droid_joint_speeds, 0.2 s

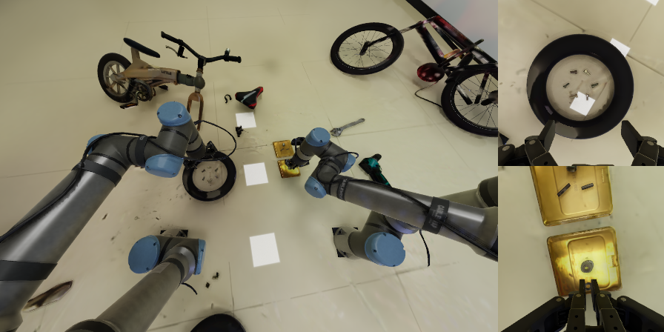R joints -41 -98 -123 -49 92 49, 395 -190 60, 0 0 -100, 0 -100 0, 11. L joints -96 -78 -118 -76 90 -43, 365 276 203, 0 0 -100, 59 -80 0, 88. Camera 105 87 807, 37 -3 -93, -1 -100 3

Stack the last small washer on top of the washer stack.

[-0.06, -0.11, 0.05, 0.06, 0.00, -0.06, 1.00, 0.00, 0.00, 0.00, 0.00, 0.00, 0.00, 0.00]
